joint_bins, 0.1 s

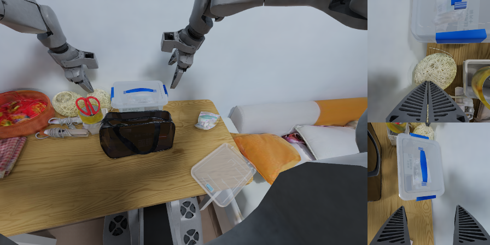R joints 45 -43 -119 -101 45 -43 35, 507 -122 264, 40 19 -90, 91 -4 40, 118. L joints -30 26 136 -48 -49 12 -50, 575 266 134, 26 -8 -96, -96 -11 -25, 0. Base. Head -15 49. Camera -115 9 633, 64 -24 -73, -21 -97 14

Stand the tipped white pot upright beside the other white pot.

128 128 128 128 128 128 128 255 128 128 128 128 128 128 128 0 128 128 128 128 128
